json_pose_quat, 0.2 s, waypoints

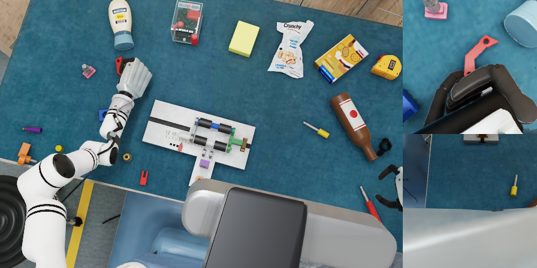R 333 -421 189, 4 58 -82, 100 -6 0, 36, tips -31 76 136, -35 127 135, -30 80 72, -46 83 67, -64 89 60. L 542 312 7, 17 37 -91, 91 -42 0, 16, tips 33 84 132, 38 116 130, 32 81 71, 49 85 65, 65 90 57. Camera 194 1 1125, 19 4 -98, 20 -98 0
{"right": {"position": [0.333, -0.421, 0.189], "rotation": [0.206, -0.693, -0.654, -0.222], "gripper": 0.036, "thumb": [-0.031, 0.076, 0.136], "index": [-0.035, 0.127, 0.135], "middle": [-0.030, 0.080, 0.072], "ring": [-0.046, 0.083, 0.067], "little": [-0.064, 0.089, 0.060]}, "left": {"position": [0.542, 0.312, 0.007], "rotation": [0.113, -0.823, -0.527, -0.177], "gripper": 0.016, "thumb": [0.033, 0.084, 0.132], "index": [0.038, 0.116, 0.130], "middle": [0.032, 0.081, 0.071], "ring": [0.049, 0.085, 0.065], "little": [0.065, 0.090, 0.057]}}

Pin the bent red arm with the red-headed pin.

{"right": {"gripper": 0.040, "thumb": [-0.031, 0.077, 0.136], "index": [-0.035, 0.126, 0.135]}, "left": {"position": [0.542, 0.311, 0.036], "rotation": [0.113, -0.823, -0.529, -0.175], "gripper": 0.000}}
